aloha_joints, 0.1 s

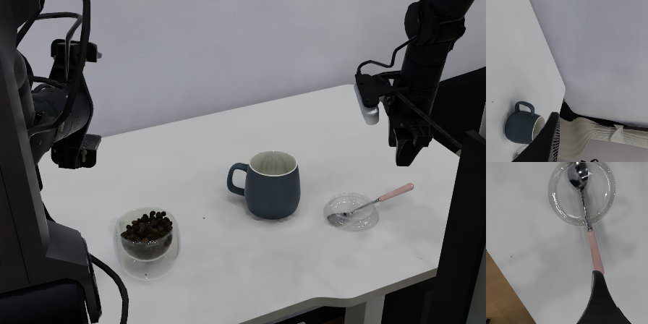R joints 0 104 -37 3 19 -69, 277 -291 124, 14 1 -99, 92 -38 12, 41. L joints -5 88 -20 35 -50 -103, 337 168 289, 79 -54 -29, 23 -18 96, 99. Camera -435 326 669, 76 -37 -53, -43 -90 0
[-0.084, 1.540, -0.346, 0.616, -0.875, -1.806, 0.99, 0.008, 1.812, -0.653, 0.058, 0.332, -1.198, 0.41]

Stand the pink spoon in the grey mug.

[-0.084, 1.540, -0.346, 0.616, -0.875, -1.806, 1.00, -0.023, 1.852, -0.714, 0.065, 0.416, -1.303, 0.40]
